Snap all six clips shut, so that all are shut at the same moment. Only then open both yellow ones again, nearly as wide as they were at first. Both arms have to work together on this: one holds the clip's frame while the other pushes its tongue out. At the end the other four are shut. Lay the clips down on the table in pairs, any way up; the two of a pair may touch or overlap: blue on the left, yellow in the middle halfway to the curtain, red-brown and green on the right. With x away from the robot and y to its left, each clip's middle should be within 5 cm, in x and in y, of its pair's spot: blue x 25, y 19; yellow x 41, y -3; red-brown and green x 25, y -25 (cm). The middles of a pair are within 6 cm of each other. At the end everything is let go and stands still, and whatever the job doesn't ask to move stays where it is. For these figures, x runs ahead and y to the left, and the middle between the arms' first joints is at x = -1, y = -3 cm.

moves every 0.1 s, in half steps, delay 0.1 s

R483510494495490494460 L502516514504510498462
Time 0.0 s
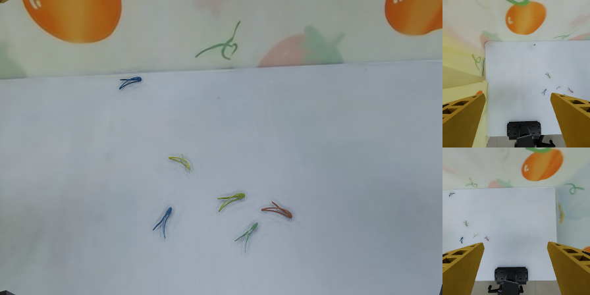C549 R569555353495589546600502507094 L434554344499587549600498506093

R466520488491480489460 L503530526507520493462
R441540478486472483463 L508556551513528491481
R430552469484468480483 L516566573521536488500
R430558465486470479491 L525580598527540487500
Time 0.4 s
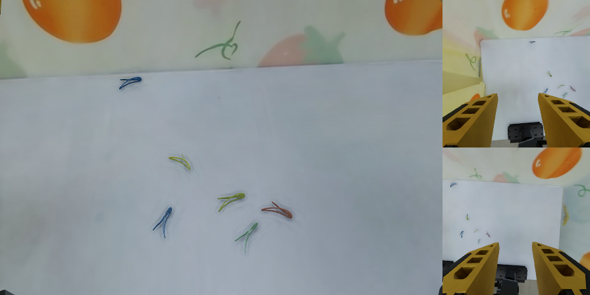C549 R559561351492592538598500521038 L434564347506588547600494499055

R436550467492474479500 L528584614533540486500
R438550470494478481500 L530588626537540488500
R439552476496478482500 L534586629539540488500
R442556480494480485500 L539582633543542487500
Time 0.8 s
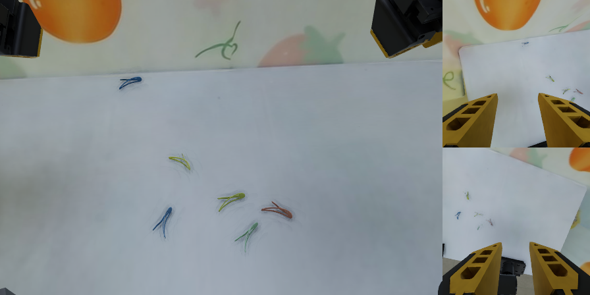C549 R546572344494596527591494541038 L437584360519585550598487484055

R442560482495480487500 L543580632545542487500
R442564486495480487500 L546580628545542487500
R442574486493478487500 L550578625545542487500
R445580490491478487500 L554576623547542487500
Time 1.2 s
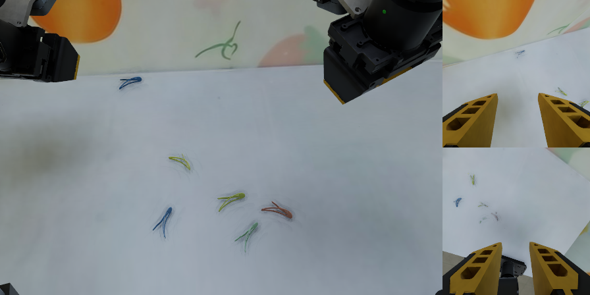C549 R537581340495598521584493553038 L441601374531578554594484470055

R447584492491478489500 L557576620549540487500
R449586493491476491500 L556564607549540489500
R451590493489474491500 L555552595549542491500
R453594495489472493500 L548528575551542492500
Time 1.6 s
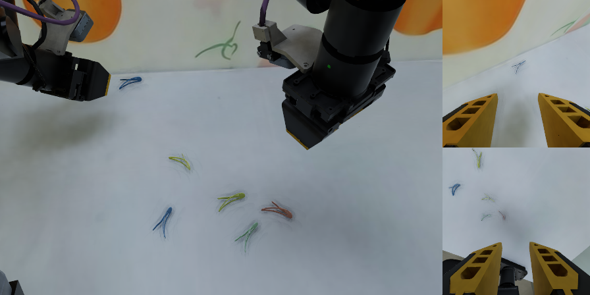C549 R528595336498599513576493565038 L447619389544569558587484454055

R455596495487470495500 L543506564554544494500
R463600494488468497500 L536484554550538497500
R467602494486464500500 L531474545544532499500
R475584495486464500500 L526472535534524498500
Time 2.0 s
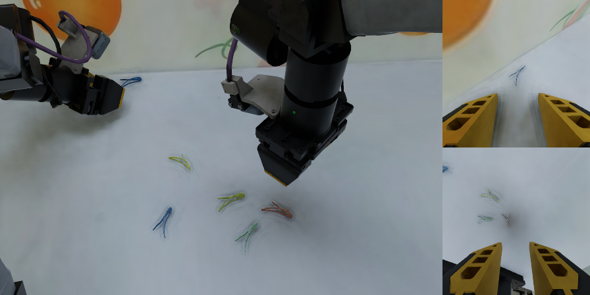C549 R523613335502600504565495576038 L451626396554557562579492439055

R479564496486466502500 L523476526526520497500
R484534498492474503500 L520480520518516496500
R489518495494482503500 L518482514514514496500
R497510490494490501500 L517484512512512497500
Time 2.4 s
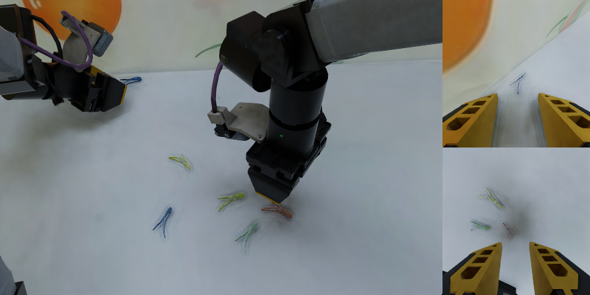C549 R521620337500600502555498583038 L452625398556554563576496436055

R501508488494494499500 L517484512512512497500
R502508486494496499500 L517486510512512497500
R502508486492496499500 L515488508510510497500
R503508488494496499500 L509488509508506497500
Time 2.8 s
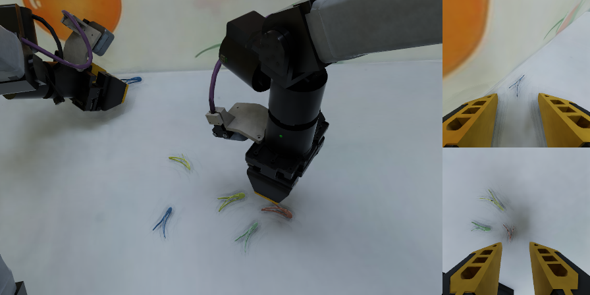C549 R520621336500600502554499584038 L454625398559552562574496433055

R501504490494498499500 L505488510506504499500
R503502492 L501488510506502501500
R503502494 L501488510506500501500
R503500494 L499488510
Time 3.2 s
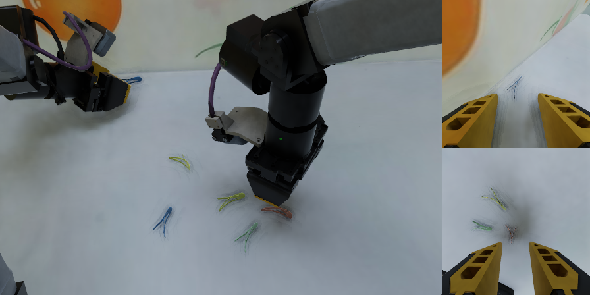C549 R520621336500600500553500585038 L454625398560551561573495432055

R503500494 L499490510
R504500496 L499490510
R504500496 L499490510
R504500496 L499490510
R504500496 L499490510
L499490510
L499490510
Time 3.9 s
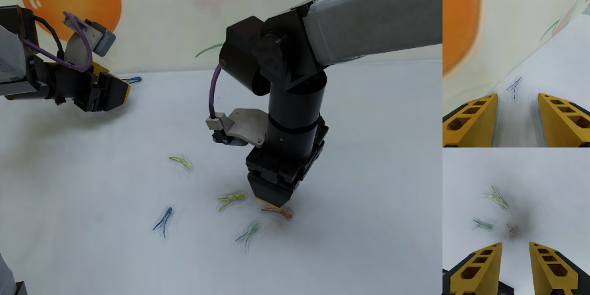C549 R520621335500600499553501585038 L454625398560551561573495432055

L499490510
L499490510
R493512495502500500493 L501490506506496501465
R489524489502502500493 L504492502508492499465
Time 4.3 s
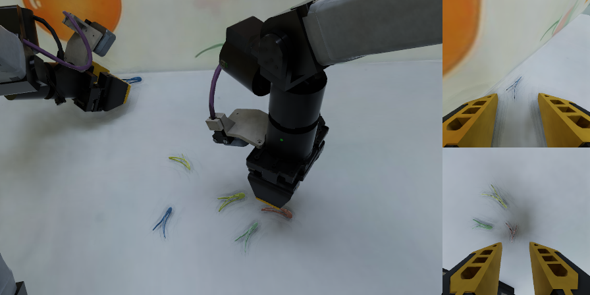C549 R521621335501600499552501585035 L455624399560550562573498431038

R489530491 L506502495504484498482
R489530505504504504500 L505514487497476492500
R488524517509506505500 L500524486493470491500
R486520522509504507500 L497522492495464490500
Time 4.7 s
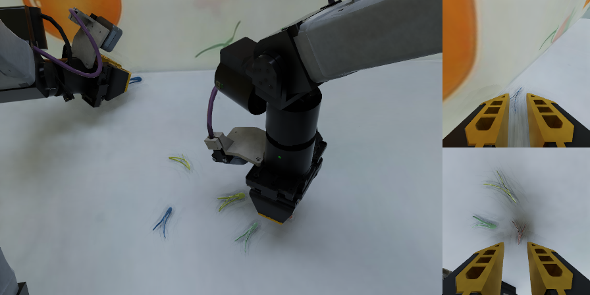C549 R521626331504600495551502586031 L458622401559544568574502433021

R486518524509504507500 L490522497495464492500
R486518524509504507500 L488526497495464492500
R488518521509504505500 L482528498491470493500
R488518521509504505500 L479536494487474495500
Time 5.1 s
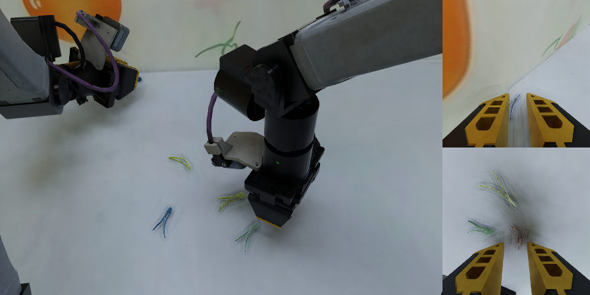C549 R521628331503600496551502586031 L460621402555539574580504440021

R490512521509504505500 L477540488485478496500
R490508521509504507500 L478542484483480496500
R490504519509504505500 L480542480481484496500
R490502519509504505500 L481542478482484498500
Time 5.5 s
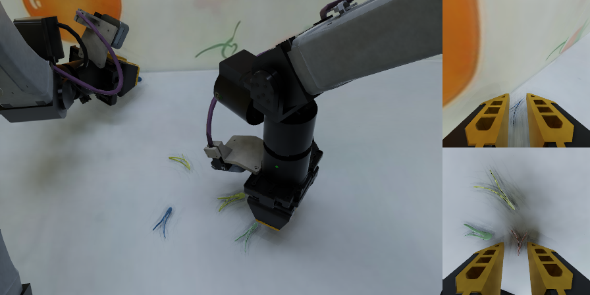C549 R521630331503600496551502586031 L460621404552536577582504443020

R490502519509504505500 L481542478482484498500
R490502519509504505500 L481544478482484498500
R492502517507504505500 L484536482484488498500
R497500512504504504500 L487524489490492499500
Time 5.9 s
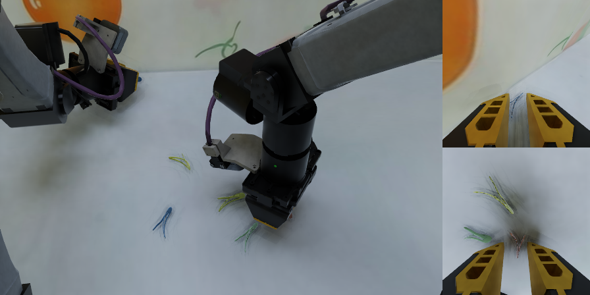C549 R519630333501600498552501586031 L459624402549540577584500446020

R499500508 L491514495494494499500
L495510494494498499500
L499508494
L500504496
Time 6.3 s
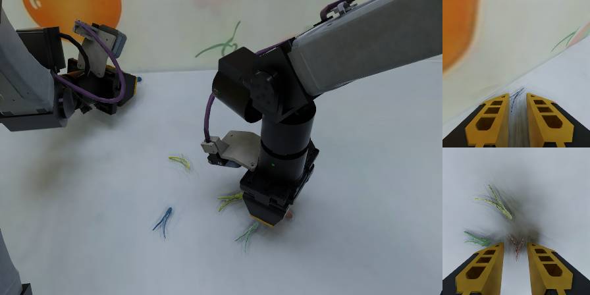C549 R519630333500600499552501585031 L458625402547541578586499448020

L502504496
L502504496
L502504496
hold
hold
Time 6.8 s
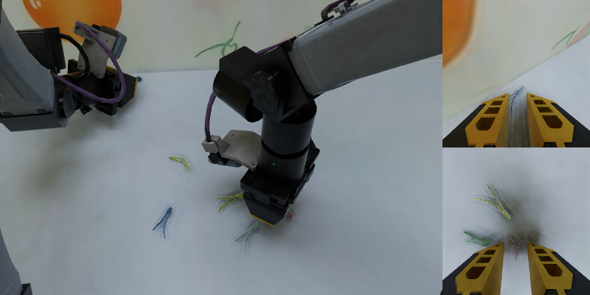C549 R519630334500600499553501585031 L458626401547542577586498448020

hold
hold
hold
R502500498500500498495
R502500498500500498495
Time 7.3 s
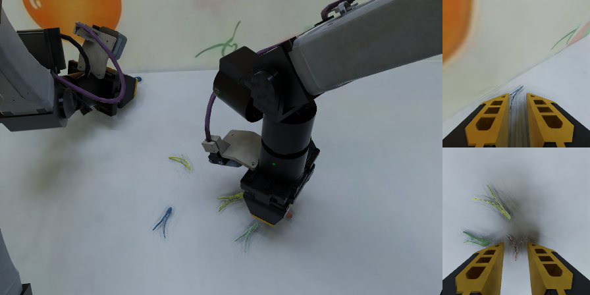C549 R519630334500600499553501585030 L458626401547543577586498448020

R500500498500500500494
R500500498500500500494
R500500498500500500494
R500500498500498500494
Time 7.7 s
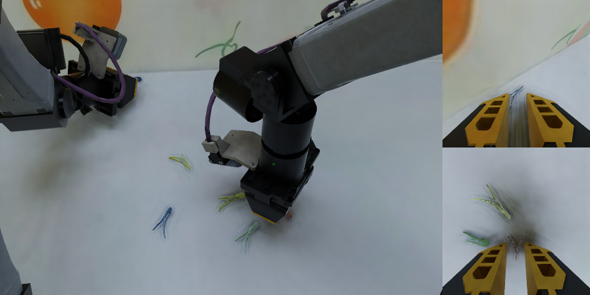C549 R519630334500600499553501585020 L458626401547543577586498448020

R500500498500498500494
R500500498500498500494
R500500498500498500494
R500500498500498500495
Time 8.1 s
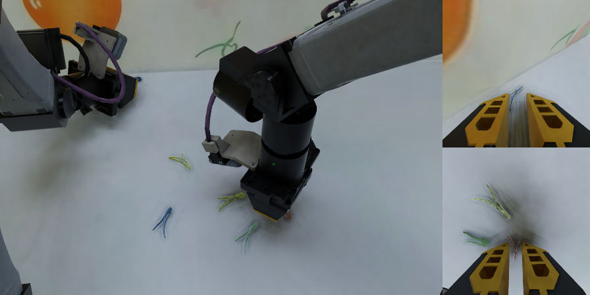C549 R519630334500600499553501585013 L458626401548542577585498448020

R500500498500500500495
R500500500500500500495
R500500500500500500495
hold
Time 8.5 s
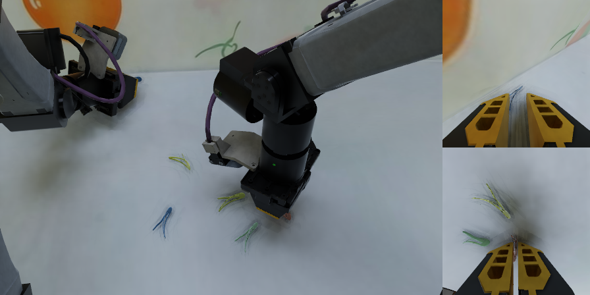C549 R519630333500600499553501585003 L458626401548542577585498448020

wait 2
R500498500500500500507
R506480501 L494498503
R513462505 L490500501
R543444509500482500500 L490500501
R573426520500466502500 L494504503
R596428528502450504500 L500506502
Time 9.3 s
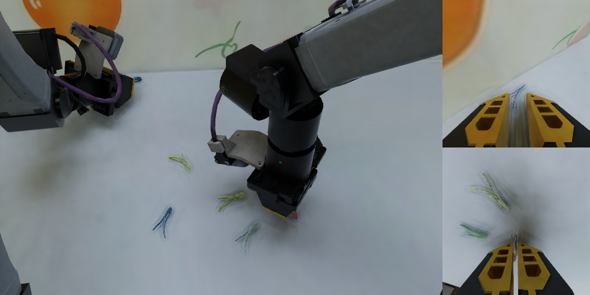C549 R525627335501600498550501587003 L457626401547542577586498449020

R605444525502440502500 L502510502
R609468518500432498500 L502512502
R612488512498428496500 L502514502
R607508506496426496500 L502514504
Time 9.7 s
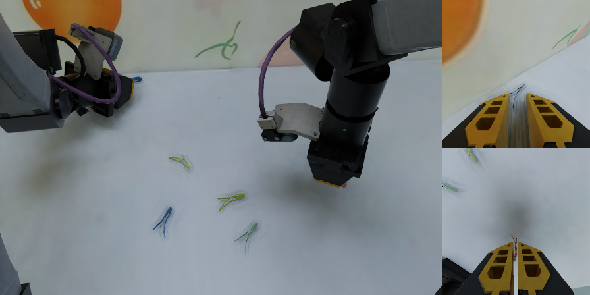C549 R542621341500600500529500596003 L457627401548543577586497448020

R599520507498424498500 L502512504
R569526509500424500500 L500510504
R546532513504424502500 L501508506
R520530516506436501500 L501506508506500503500
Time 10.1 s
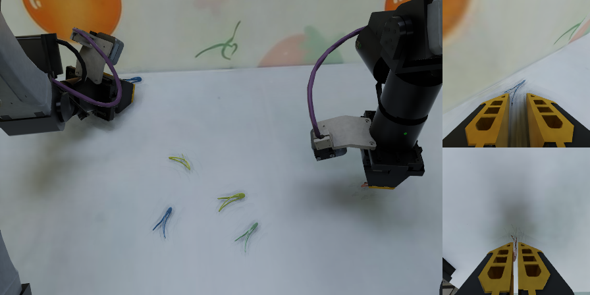C549 R556625341500600497499503600003 L457629400548544576586496448020

R509528513506452499500 L501506508506500503500
R505518513506470499500 L501504508506500503500
R505512513504482500500 L501504506
R505506510504490500500 L501504506
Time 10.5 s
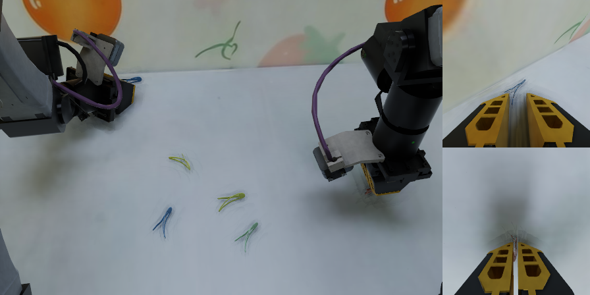C549 R556629342500600499480501598003 L457629400548543576586497448020

R505504508 L501504506
R505502506 L501504506
R505502506 L500504504
R504502504 L500504504
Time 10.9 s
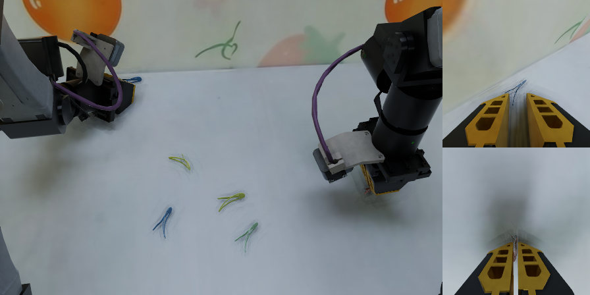C549 R556629342500600499479501598003 L457629401548542577585498448020

R504502502
R504502500
hold
hold
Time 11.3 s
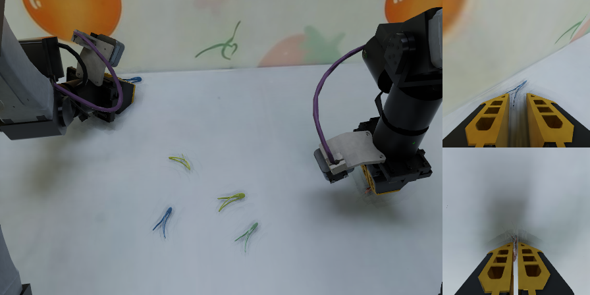C549 R557629342500600500478500598003 L457629401548542577585499448020

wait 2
R500500500498500500508 L500500502
L504498504
L502498504
L502498504
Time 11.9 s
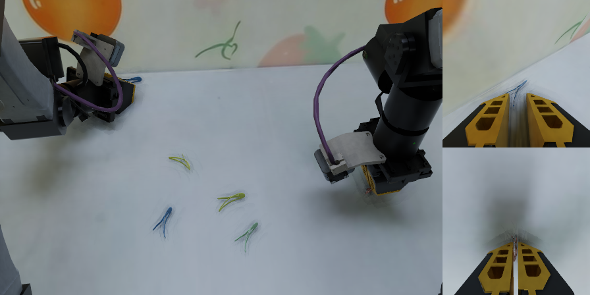C549 R557630342500600499478501598003 L457629401548542577585499448020

R500498502500500500515 L502498504498500500495
R500496502500500500515 L502498502498500500495
R500498502500500500509 L504498502498500498495
L504498502498500498495
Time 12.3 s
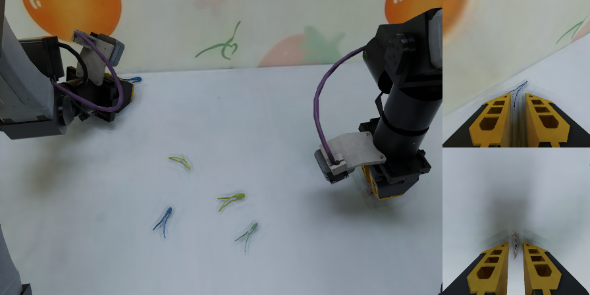C549 R557630342500600499478501598017 L456629401547542578586499448015

L504498500498500498495
L504498500498500498495
L502500500498500498495
L502498498500500498495
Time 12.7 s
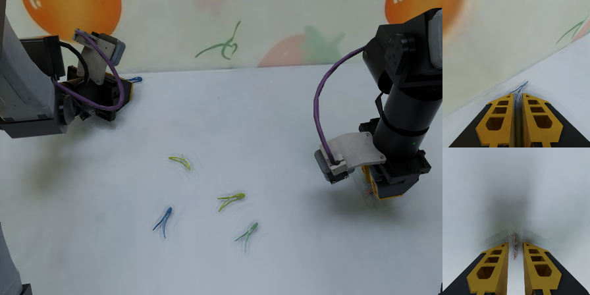C549 R557630342500600499478501598017 L457629402547542577586499448004

L502498498500500498495
hold
hold
hold
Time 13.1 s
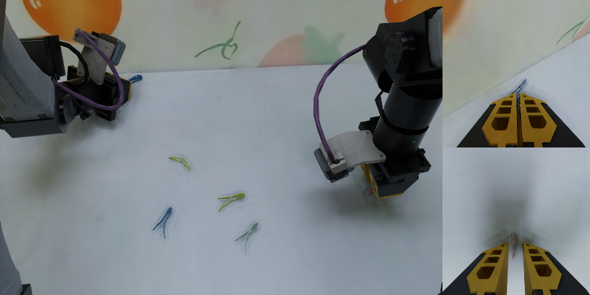C549 R557630343500600500478500598017 L457629402547542577586499448001

hold
R493480495 L500490480500500500508
R489462493 L498480464
R472446487500492500500 L492472430500502500500
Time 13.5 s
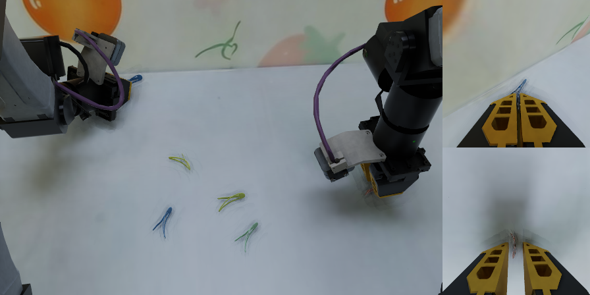C549 R557629343500600499478501598017 L457629401547542577586498449001

R455438479502482500500 L484462409502506500500
R438442469502474500520 L479456400504508502500
R434450463500472500520 L471450403510510503500
R433462461498474500510 L473448404514514502500
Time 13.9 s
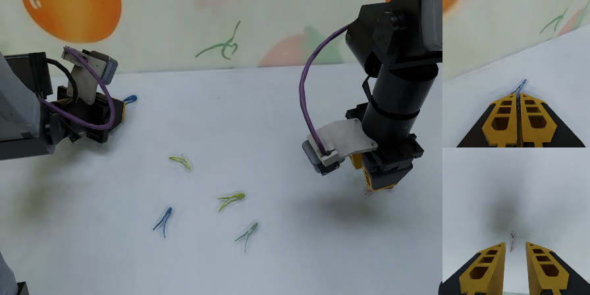C549 R549621341500600500465500594036 L455628383547547575586494449001

R431466461498474500500 L479452402514516502500
R430470463500474500500 L481460397514518502500
R428472464502474500500 L485464395514518502500
R430478463502476502500 L485472395514520502500
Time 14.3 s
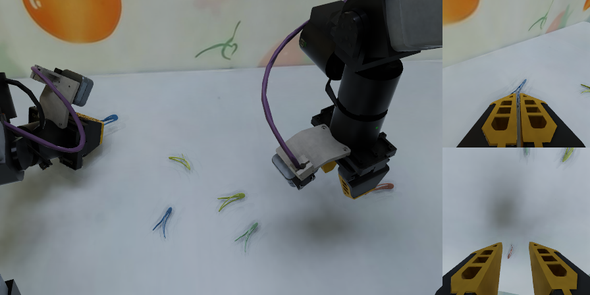C549 R537618336501600498448502586037 L450625367549545574585494448001

R430482465502476502500 L486476393512520503500
R430488465502476502500 L488486393512522503500
R428492468502476502500 L494492392512522503500
R428502466500476500500 L502502407510524501500
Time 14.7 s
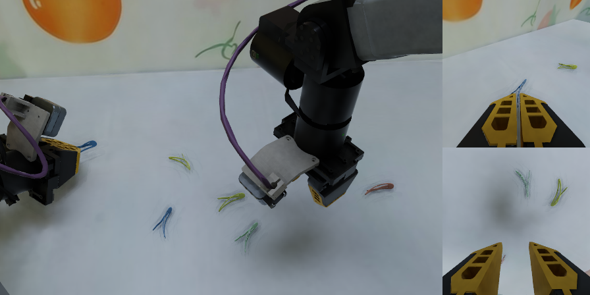C549 R527616332500600499436500577037 L445624354550545574584496446001

R430510467500476498500 L512504422510524499500
R430520469500474500500 L518502446510524499500
R429526474502474502500 L518500460510522497500
R442530482502474504500 L517498474510516497500
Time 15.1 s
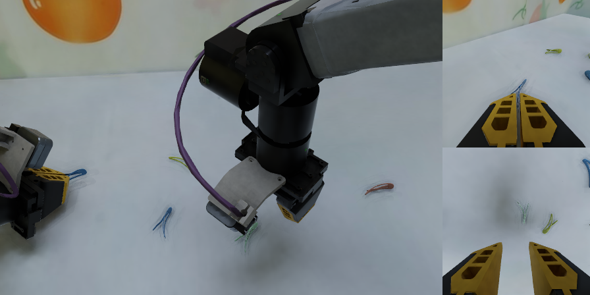C549 R517618326503600497425504566037 L444626344554546571580497440001

R449532493505474508500 L512496485510512495500
R464520502507482507500 L509490493510508495500
R474512505507488507500 L508488495510506495500
R480506502505492508500 L506486495509506493500
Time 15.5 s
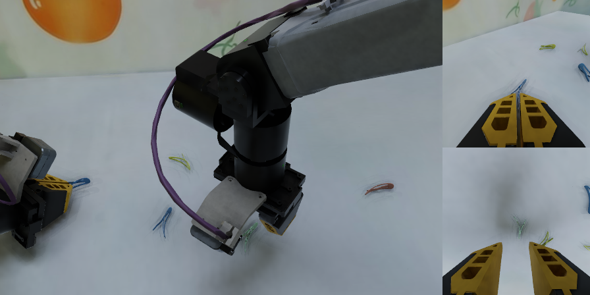C549 R512622324503600498418504557037 L445627342557545569578498437001

R484504502505494506500 L506486495509506493500
R486504500505496506500 L506486495507504493500
R488504499504496504500 L504488498506504495500
R490504499 L504490500506502497500
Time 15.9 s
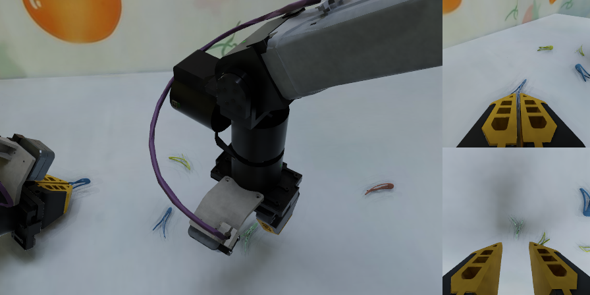C549 R510622325501600499417502556037 L445626341559543569577498436001

R496504498 L500494502
R502504498 L498496502
R504504498 L498498502
R506504497
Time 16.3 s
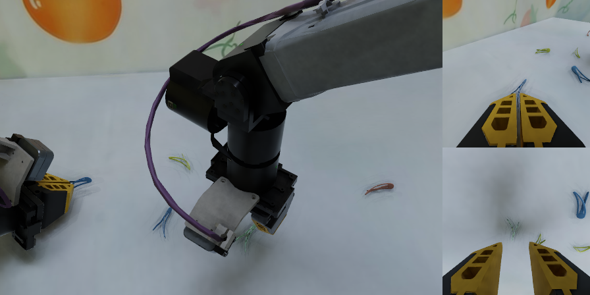C549 R509623325500600500417500555037 L446626341560541569576498435001

hold
hold
hold
hold
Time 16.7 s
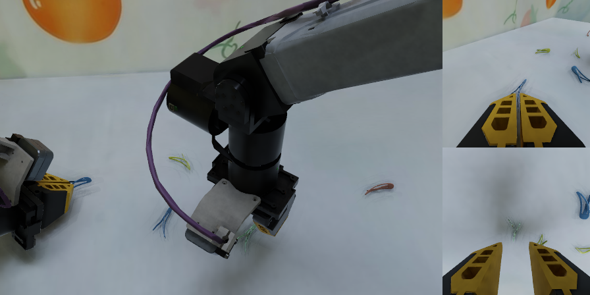C549 R510623324500600500417501555037 L446626341560541569576498435001

hold
R495506487498510500500 L496506504
R489514475498518500500 L494510505
R493516475500518500500 L497516506
R498516484500516502500 L497518506
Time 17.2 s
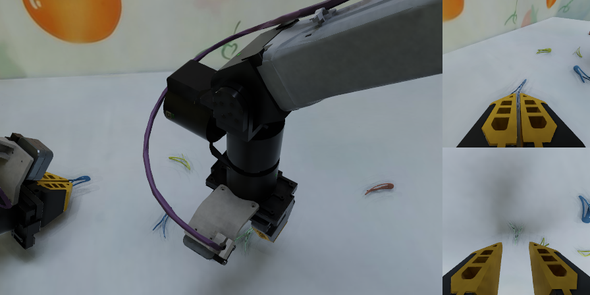C549 R509624322501600499418501557037 L445626341559541569576500435001

R502514496500514502500 L497516506
R498512502500510504500 L497514506
R494510505500508504500 L499510506
R494514505500508504500 L498510504
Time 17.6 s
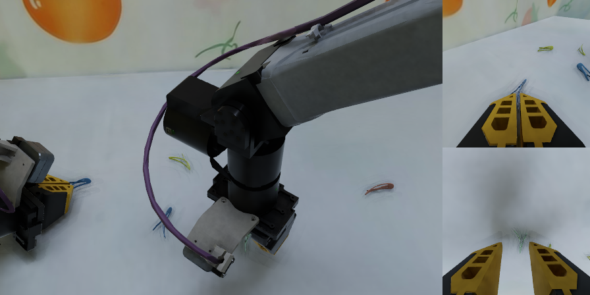C549 R510627320502600499419502559037 L445628342559541570576500435001

R492516505500508502500 L498508504
R493518507500506500500 L500508502
R491516507500506500495 L500508502
R491514507500506502495 L500508502
